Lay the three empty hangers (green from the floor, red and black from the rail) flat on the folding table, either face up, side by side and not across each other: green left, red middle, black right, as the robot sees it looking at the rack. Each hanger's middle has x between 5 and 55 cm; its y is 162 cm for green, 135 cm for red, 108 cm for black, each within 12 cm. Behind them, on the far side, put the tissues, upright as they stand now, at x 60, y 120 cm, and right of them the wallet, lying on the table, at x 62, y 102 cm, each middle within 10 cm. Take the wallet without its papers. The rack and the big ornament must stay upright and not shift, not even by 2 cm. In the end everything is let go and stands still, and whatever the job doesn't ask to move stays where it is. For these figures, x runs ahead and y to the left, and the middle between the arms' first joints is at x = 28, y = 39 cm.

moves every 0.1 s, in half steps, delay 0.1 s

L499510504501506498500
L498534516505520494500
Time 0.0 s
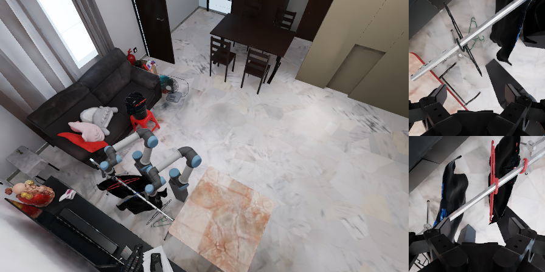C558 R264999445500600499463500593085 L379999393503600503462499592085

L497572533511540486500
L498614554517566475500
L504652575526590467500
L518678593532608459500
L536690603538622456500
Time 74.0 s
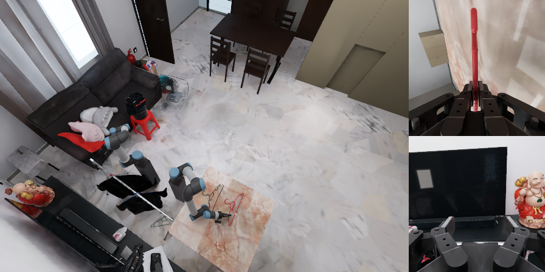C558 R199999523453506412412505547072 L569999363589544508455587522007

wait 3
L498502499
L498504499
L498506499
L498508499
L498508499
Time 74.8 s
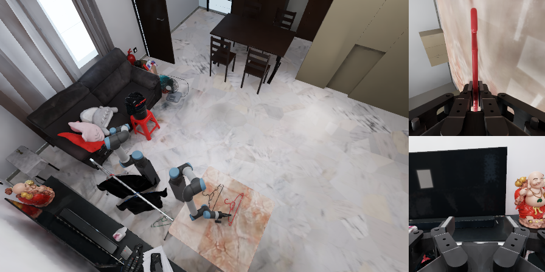C558 R199999523453506412412505547072 L569999363589544508455587521007

L500508497
L500508497
L500508497
L500508497
L500508497
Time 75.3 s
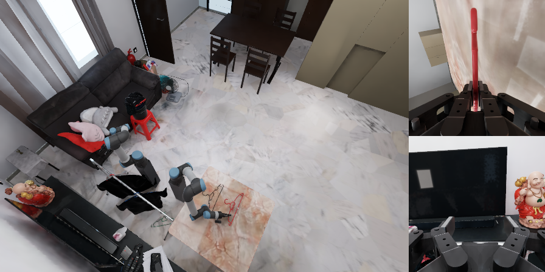C558 R199999523453506412412505547072 L569999364589544508455587521007

L500508497
L500508497
L500508497
L500508497
L500508497
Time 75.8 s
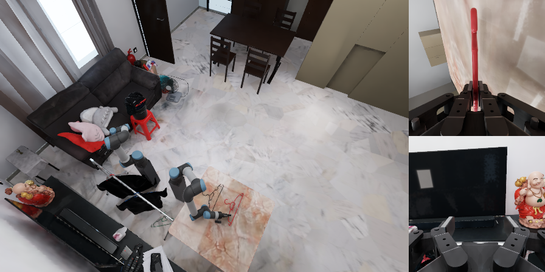C558 R199999523453506412412505547072 L569999363589544508455587521007

L500508497
L500508497
L500506497
L498506499
L498506499
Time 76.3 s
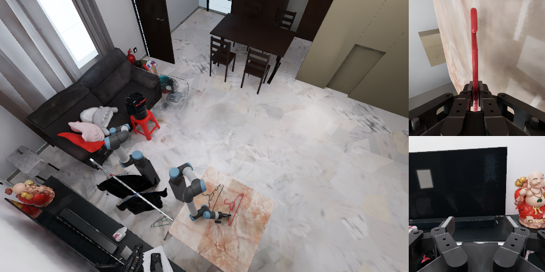C558 R199999523453506412412505547072 L569999363589544508455587521007

L498506499
L500506497
L500508497
L500508497
L500508497
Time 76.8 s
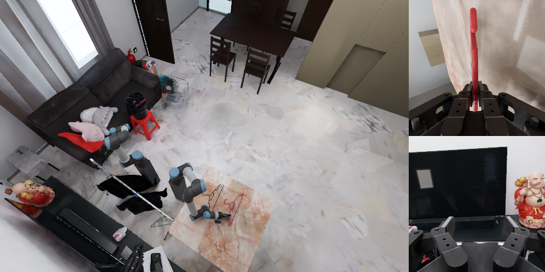C558 R199999523453506412412505547072 L569999364589544508455587521006

L500508497
L500508497
L500508497
L500508497
L500508497
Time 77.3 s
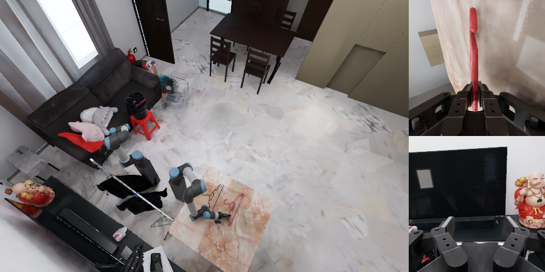C558 R199999523453506412412505547072 L569999364589544508455587521006

L500508497
L500508497
L500508497
L498508499
L500500500
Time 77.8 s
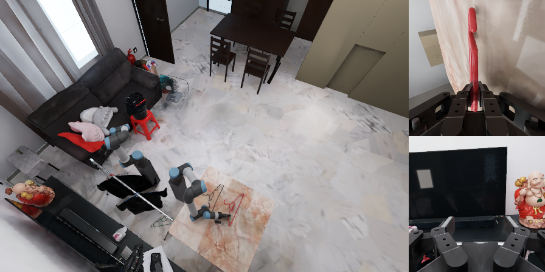C558 R199999523453506412412505547072 L569999363589544508455587521006

hold
L500498500
hold
L500484500
L500470500
L500470500
L500474500
L500480500
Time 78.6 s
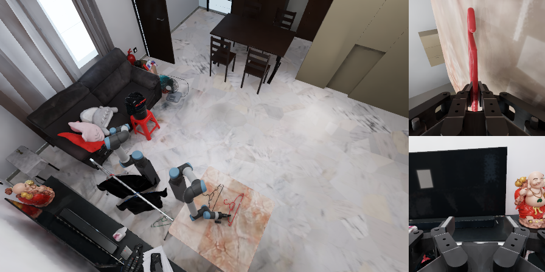C558 R199999523453506412412505547072 L569999363589544508455587521006

L500486500
L500490500
L500494500
hold
hold
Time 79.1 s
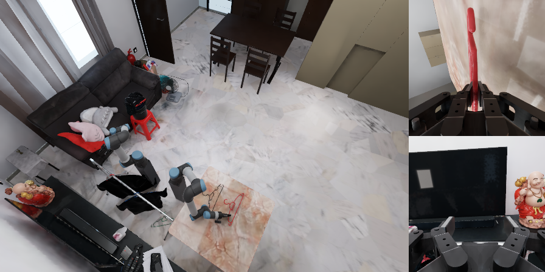C558 R199999523453506412412505547072 L569999363589544508455587521006

hold
L500504500
hold
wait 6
L500502500505500509524
L500502500509500520524
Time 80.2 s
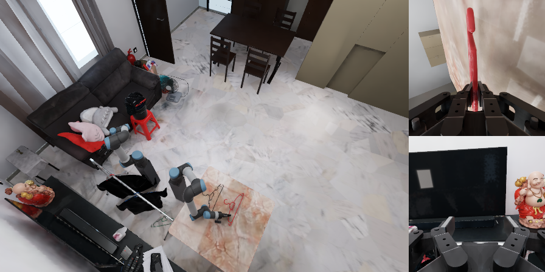C558 R199999523453506412412505547072 L569999364589544508455587521006

L496504502517500534524
L492502504522500546524
L485502506524498553515
L478500511526498557500
L470498515525498556500
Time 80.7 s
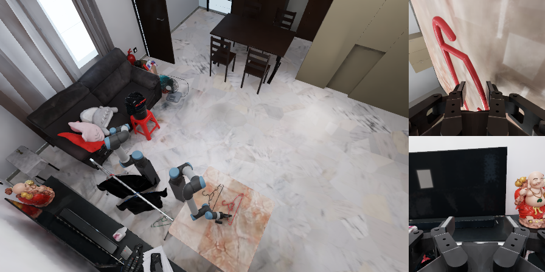C558 R199999523453506412412505547072 L569999364580558513441575529030

L462496518524498553500
L457474522517500539500
L453454524510500526500
L454420522504500514500
L457392522502500507500
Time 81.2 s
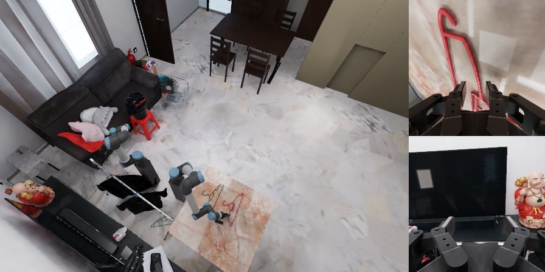C558 R199999523453506412412505547072 L563999366564574521425555536030

L466408517
L476430511
L483456505
L489476501
L493486499
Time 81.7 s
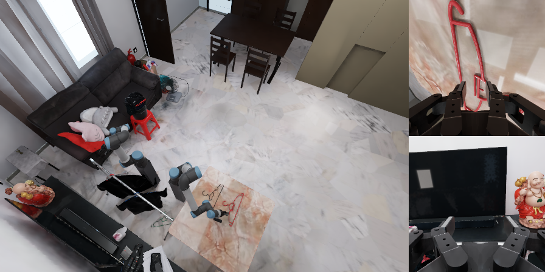C558 R199999523453506412412505547072 L559999369563575521424554536030

L496492499
L498496499
hold
hold
hold
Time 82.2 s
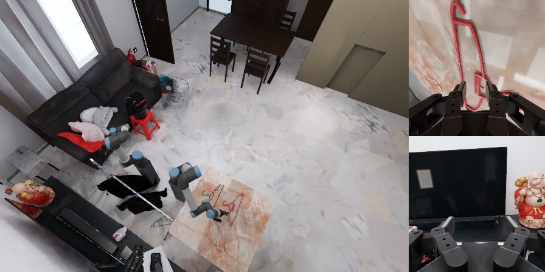C558 R199999523453506412412505547072 L559999369563575521424554536030

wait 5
L500472500500500500540
L500442500500500500540
L499402502500500500540
L499368502500500500540
L499388502500500500529
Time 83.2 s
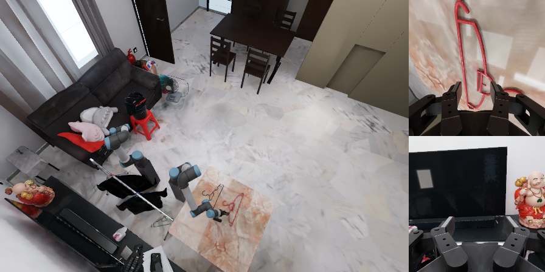C558 R199999523453506412412505547072 L559999369563575521424553536050

L499414502500500500515
L500446500
L500468500
L500482500
L500488500
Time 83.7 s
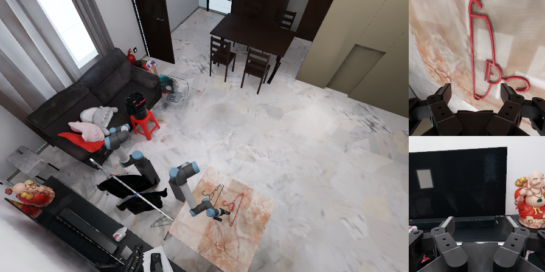C558 R199999523453506412412505547072 L559999369562575521424553537072

L500490500
L500494500
hold
hold
hold
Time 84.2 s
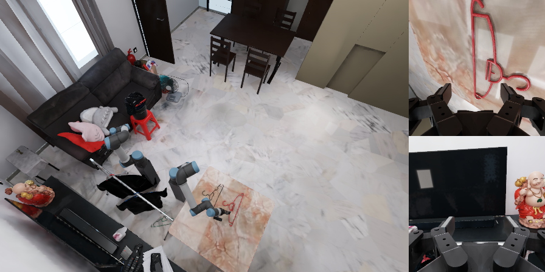C558 R199999523453506412412505547072 L559999369562575521424553536072

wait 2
L496504489500502500500
L487510459503510505500
L472520411508524512500
L449532352513540518500
L420546290521558525500
L384560236528576532500
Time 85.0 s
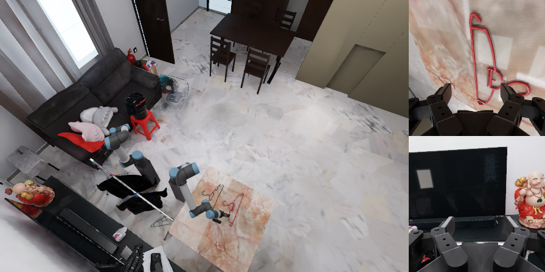C558 R199999523453506412412505547072 L556999360561577518425550544072

L399552281523564526500
L364562251528576530500
L394548315521556522500
L351562276524572527500
L380550330519556521500
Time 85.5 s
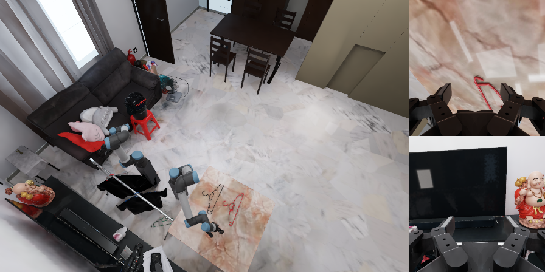C558 R199999523453506412412505547072 L540999325554584507440533573072

L325564283526576526500
L359552334519560521500
L297568292526580526500
L338556340521562519500
L272570305526582526500
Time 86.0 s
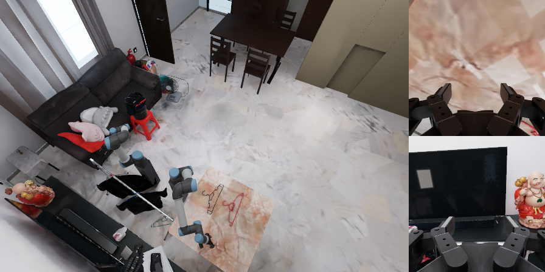C558 R199999523453506412412505547072 L518999296545589499466518592072

L318558352521564519500
L251572324524584524500
L303558368519566518500
L237572349524584522500
L293558388519566518500
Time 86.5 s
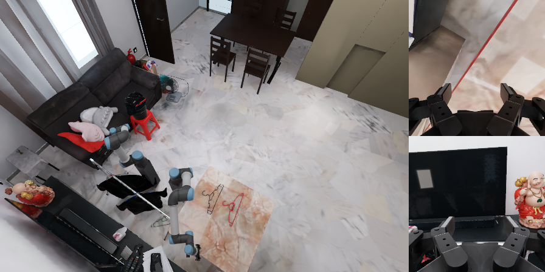C558 R199999523453506412412505547072 L487999271533594494502506600072

L228572375524584522500
L288558410518564517500
L229570404519580521500
L290556432516562515500
L238568431518576519500
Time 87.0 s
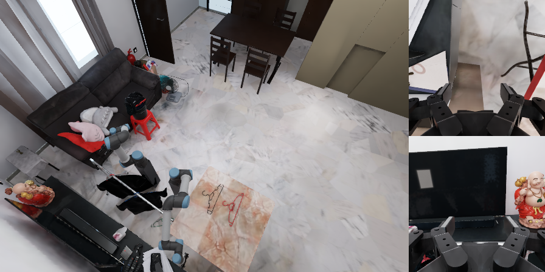C558 R199999523453506412412505547072 L452999253521597493539498592072

L299554454514558514500
L253562456516570518500
L227566466518578519500
L278556476513564516500
L268558486513566516500
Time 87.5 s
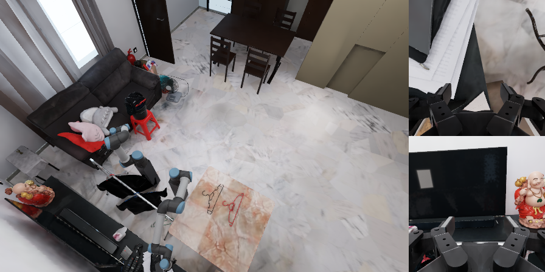C558 R199999523453506412412505547072 L416999245510599495569497572072

L282556497513562516500
L300552504512556514500
L339544507510544510500
L390532509507530508500
L435524507505518504500
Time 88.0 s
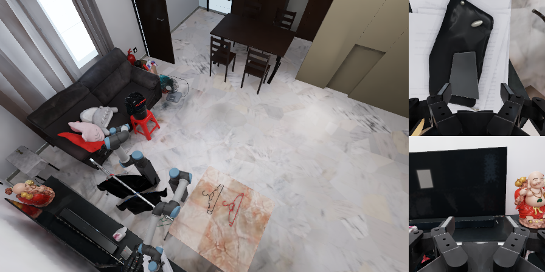C558 R199999523453506412412505547072 L386999243501600498587500548072

L467518507503510502500
L483516505
L491514505
L495514503
L496512505
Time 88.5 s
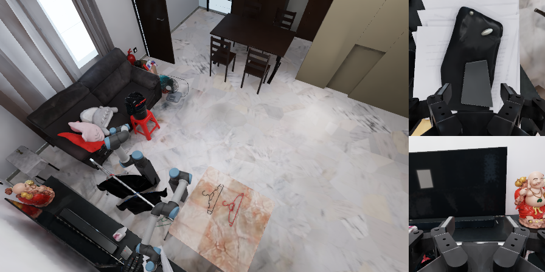C558 R199999523453506412412505547072 L380999244500600499590501543072

L498508503
L499504502
hold
hold
hold
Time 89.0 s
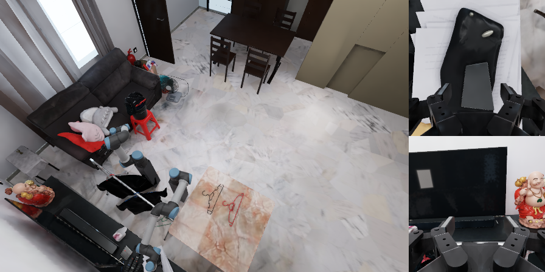C558 R199999523453506412412505547072 L379999244500600500590500543072

hold
L505528497
L509582495
L512610492
L511598493
L511572496
L508542496
L507520498
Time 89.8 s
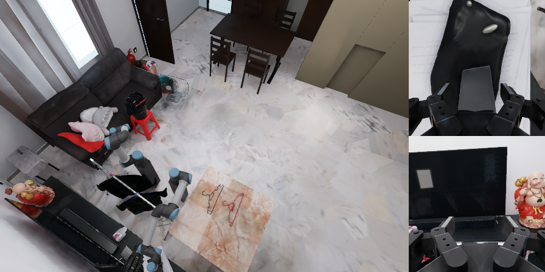C558 R199999523453506412412505547072 L380999244500600500590500543072

L507510498
L507504498
L507502498
L504500498
hold
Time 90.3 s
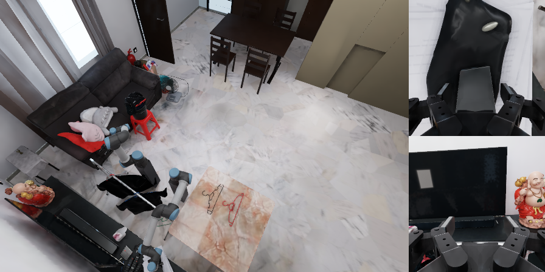C558 R199999523453506412412505547072 L380999243500600500590500543072

hold
L500500500
L500502500
L500504500
L500506500
L500506500
L499508502
L497508500
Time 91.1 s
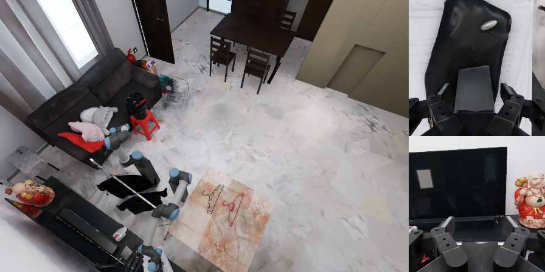C558 R199999523453506412412505547072 L381999243500600500590500543072

L497508500
L499510502
L499510502
L497508500
L497508500
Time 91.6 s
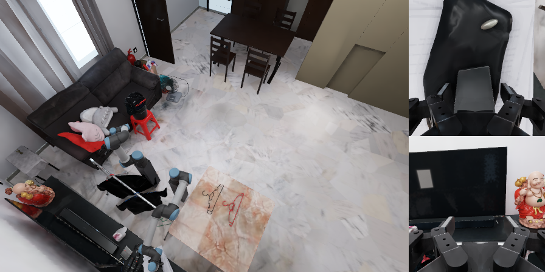C558 R199999523453506412412505547072 L381999243500600500590500543072

L499508502
L497508500
L497508500
L497510500
L500500500
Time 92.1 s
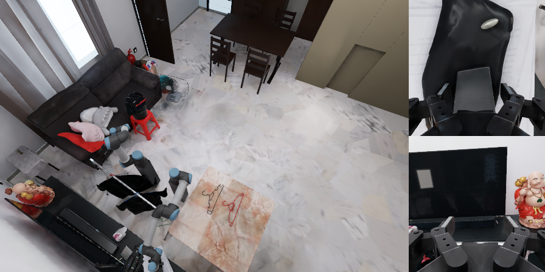C558 R199999523453506412412505547072 L381999243500600500590500543072

hold
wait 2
L499498502500500500460
L499498502500500500460
L499498502500500500460
hold
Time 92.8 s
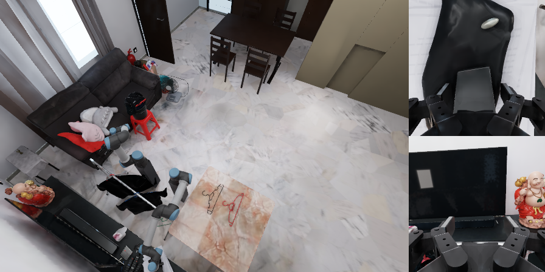C558 R199999523453506412412505547072 L381999243500600500590500543065

L499498502500500500460
L499500502500500500460
L500500503500500500460
L500502503500500500460
L500502503500500500460
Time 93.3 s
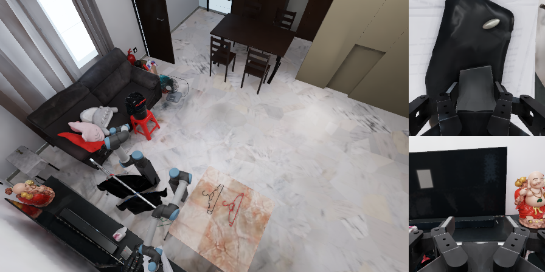C558 R199999523453506412412505547072 L381999243500600499590501543050

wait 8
L499492502
L499482502
L501456506
L503432510
L512396527
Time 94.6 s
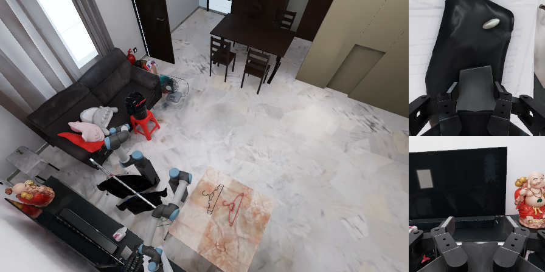C558 R199999523453506412412505547072 L381999243500600500590500543049

L519366543
L530348565
L539338582
L532370569
L536370577
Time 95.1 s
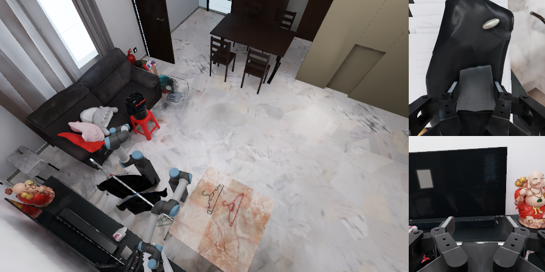C558 R199999523453506412412505547072 L384999251500600500590500543049

L539370582
L532396566
L524422547
L514448527
L506468512
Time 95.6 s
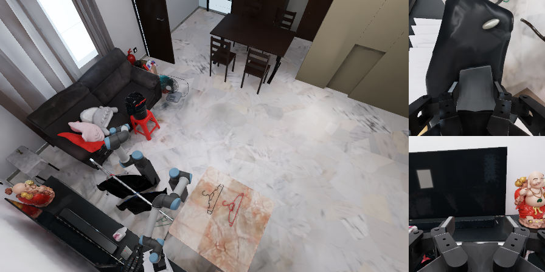C558 R199999523453506412412505547072 L389999261500600500590500543049

L502478504
L500484500
L498488499
L498492499
L498496499
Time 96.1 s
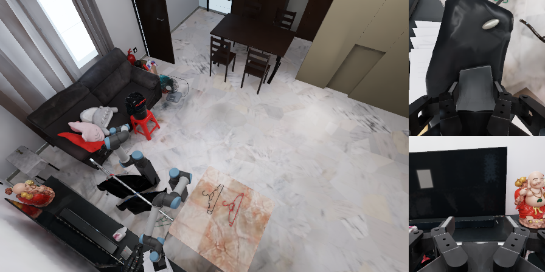C558 R199999523453506412412505547072 L390999263500600500590500543048

hold
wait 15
L506500502
L527498511500506500490
L557496525500512500490
L595492545500520500490
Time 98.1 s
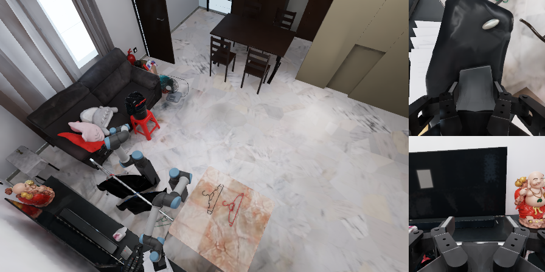C558 R199999523453506412412505547072 L391999263500600500591500542048

L633486568500530500490
L666482594500536500490
L692482622500544500490
L708482650498548499490
L665484624497538500490
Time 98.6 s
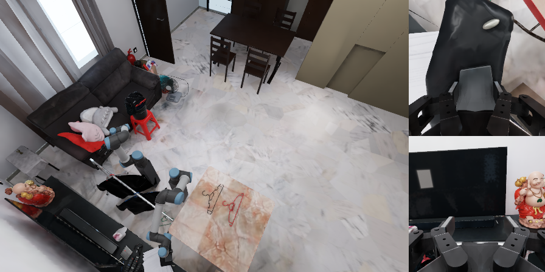C558 R199999523453506412412505547072 L410999274500600501596500528048

L668486645497542500490
L669488666497544500490
L677492695497548500490
L640492661498540499490
L635494677500540500490
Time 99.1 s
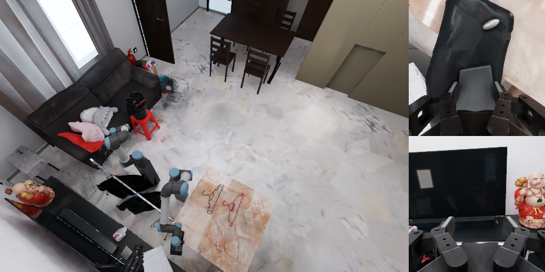C558 R199999523453506412412505547072 L436999297500600500600500505048

L626498685500540500490
L622500700500542500490
L614502704498542499490
L597504693497538500490
L578502665497532500490
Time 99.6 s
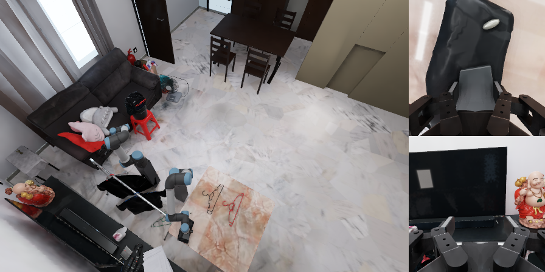C558 R199999523453506412412505547072 L455999325500600501599500484048

L554502625497524500490
L535500581498516499490
L521498547498510499490
L511496524
L507494513
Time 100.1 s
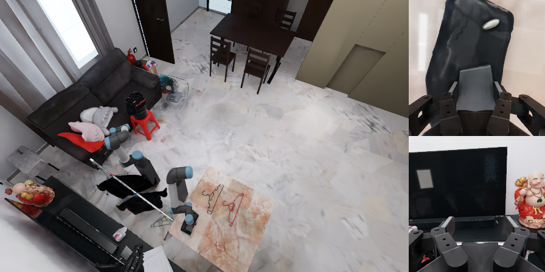C558 R199999523453506412412505547072 L462999342500600501596500472048

L505494507
L505494504
L503494502
L503496502
hold
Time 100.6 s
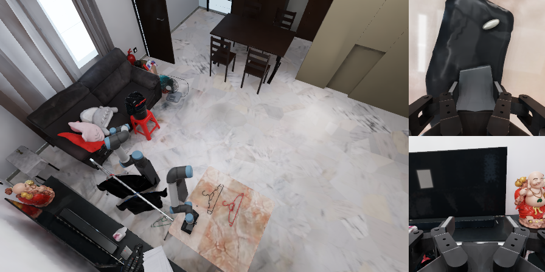C558 R199999523453506412412505547072 L463999343500600500596500471048

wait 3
L498504499
L498506499
L498508499
L498510499
L498512499
L500512500
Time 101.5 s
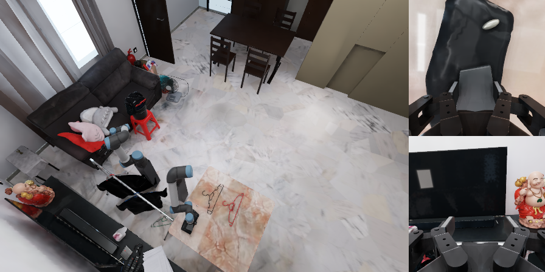C558 R199999523453506412412505547072 L463999343500600500596499471048

L499512502
L499512502
L499512502
L499512502
L499512502
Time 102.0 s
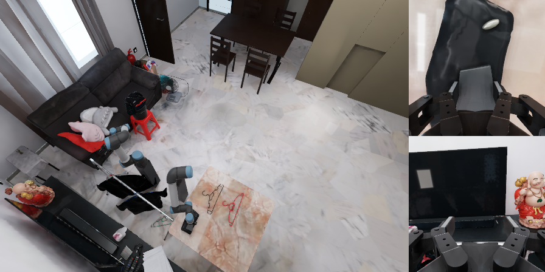C558 R199999523453506412412505547072 L463999343500600499596499471048

L499514502
L499514502
L499512502
L499512502
L499512502
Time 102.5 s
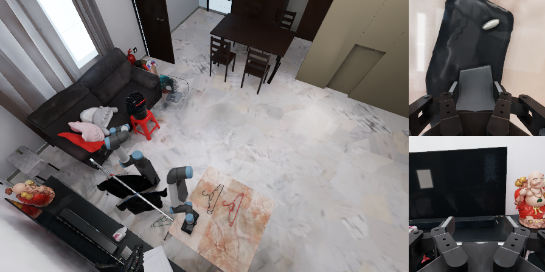C558 R199999523453506412412505547072 L463999343501600499596499471048

L499514502
L499514502
L499512502
L499510502
L499510502
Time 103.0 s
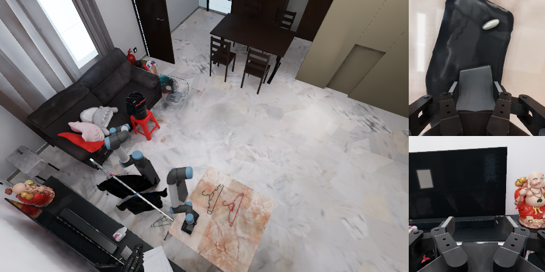C558 R199999523453506412412505547072 L463999343500600500596499471048

L499510502
L499510502
L499510502
L499510502
L499506502
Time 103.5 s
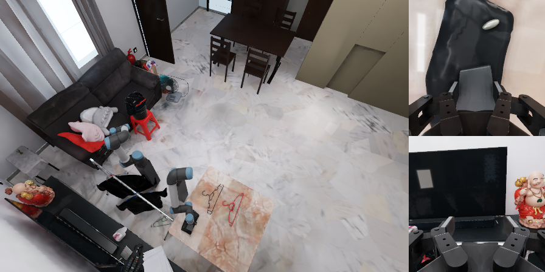C558 R199999523453506412412505547072 L463999343500600500596499471048

L500506500
L500500500
hold
L500498500
L499496502
L499494502
L499492502
L500492500
L500494500
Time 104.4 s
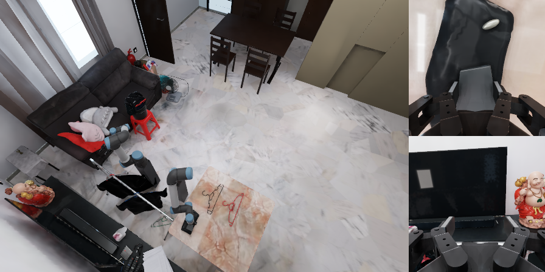C558 R199999523453506412412505547072 L463999343500600500596500471048

L498494499500500500524
L500494497498500499524
L500494497498500499524
L500494497498500499524
L500492497500500500521
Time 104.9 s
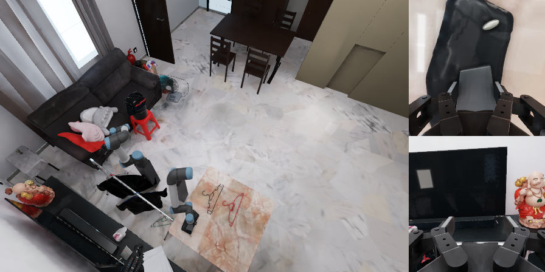C558 R199999523453506412412505547072 L463999344501600500596499471059

L498490499500500500506
L498478499
L498466499
L498446499
L500428500
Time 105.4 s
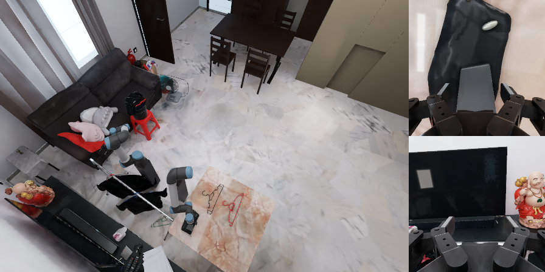C558 R199999523453506412412505547072 L463999343501600500596499471072

L500422500
L499420502
L499440502
L500460500
L498478499
